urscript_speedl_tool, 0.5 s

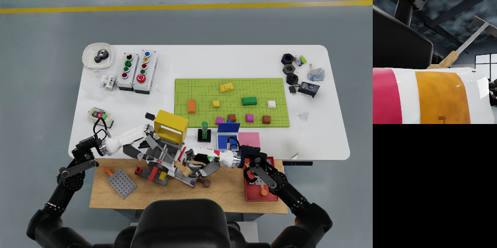R -14 894 240, -53 -59 -61, -69 -13 72, 25, tips -71 112 181, -80 166 200, -69 120 145, -87 120 134, -108 124 127. L -110 898 299, 74 -1 -67, 65 -25 72, 31, tips -1 140 171, 4 195 183, 17 144 132, 32 153 122, 53 161 116. Camera 1207, -1 91 41, 100 2 0

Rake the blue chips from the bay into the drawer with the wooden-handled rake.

speedl(in_tool([-0.020, -0.033, -0.023, -0.03, -0.24, 0.04]), a=5) # right
rq_move(224) # right
set_thumb([0.000, 0.000, 0.000]) # right
set_index([0.000, 0.000, 0.000]) # right
set_middle([0.000, 0.000, 0.000]) # right
set_ring([0.000, 0.000, 0.000]) # right
set_little([0.000, 0.000, 0.000]) # right
speedl(in_tool([0.034, -0.031, -0.034, -0.09, 0.21, -0.09]), a=5) # left
rq_move(149) # left
set_thumb([0.000, -0.002, 0.001]) # left
set_index([0.000, 0.002, 0.000]) # left
set_middle([0.000, 0.000, 0.000]) # left
set_ring([0.000, 0.000, 0.000]) # left
set_little([0.000, 0.000, 0.000]) # left
